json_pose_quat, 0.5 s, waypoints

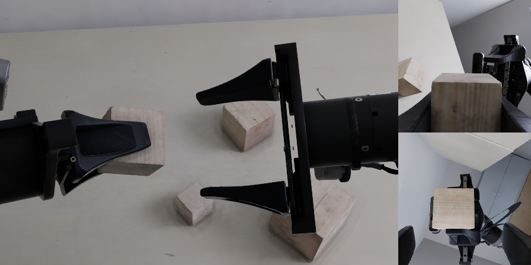R 235 -14 317, 8 97 -21, -93 -1 -37, 79. L 243 67 311, 34 -91 -25, -32 -36 88, 49. Camera -18 12 686, 59 -3 -81, -5 -100 0
{"right": {"position": [0.235, -0.014, 0.317], "rotation": [0.533, -0.628, 0.461, 0.330], "gripper": 0.079}, "left": {"position": [0.243, 0.067, 0.311], "rotation": [0.564, 0.790, -0.030, 0.240], "gripper": 0.049}}

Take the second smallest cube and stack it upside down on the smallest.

{"right": {"position": [0.235, 0.012, 0.315], "rotation": [0.539, -0.612, 0.465, 0.344]}, "left": {"position": [0.234, 0.049, 0.318], "rotation": [0.587, 0.772, -0.033, 0.241], "gripper": 0.005}}
